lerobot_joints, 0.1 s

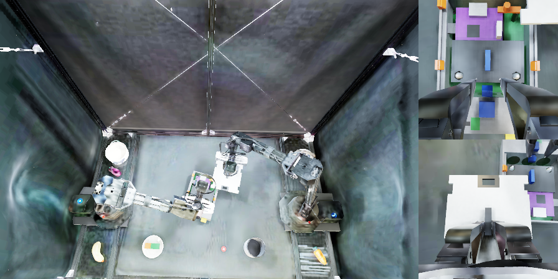R joints -38 18 1 26 83 -123, 161 -102 119, -46 10 -88, 19 98 1, 10. L joints -8 19 7 30 65 -100, 31 33 86, 46 -10 -88, -22 -97 0, 28. Camera -227 6 1251, 45 -1 -89, 2 -100 2
{"right_j1.pos": -38.4, "right_j2.pos": 18.5, "right_j3.pos": 1.2, "right_j4.pos": 26.2, "right_j5.pos": 83.3, "right_j6.pos": -122.7, "right_grip.pos": 16, "left_j1.pos": -8.3, "left_j2.pos": 18.8, "left_j3.pos": 7.2, "left_j4.pos": 30.4, "left_j5.pos": 65.1, "left_j6.pos": -99.6, "left_grip.pos": 45}

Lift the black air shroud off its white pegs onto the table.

{"right_j1.pos": -42.8, "right_j2.pos": 14.9, "right_j3.pos": 8.4, "right_j4.pos": 25.5, "right_j5.pos": 81.8, "right_j6.pos": -127.9, "right_grip.pos": 0, "left_j1.pos": -3.2, "left_j2.pos": 19.0, "left_j3.pos": 6.7, "left_j4.pos": 29.5, "left_j5.pos": 61.6, "left_j6.pos": -96.0, "left_grip.pos": 46}
